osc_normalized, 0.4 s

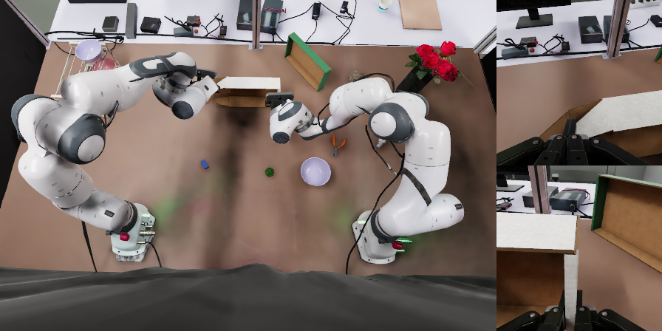R 620 -109 62, 88 -2 -47, 1 -100 7, 10. L 582 208 212, 77 -12 -62, -16 -99 -2, 0. Camera -147 4 1219, 32 2 -95, 3 -100 -1

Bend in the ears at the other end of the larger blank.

[0.000, 0.000, 0.000, 0.000, 0.000, 0.000, 1.00, 0.067, 0.011, -0.254, -0.004, 0.000, 0.000, 1.00]
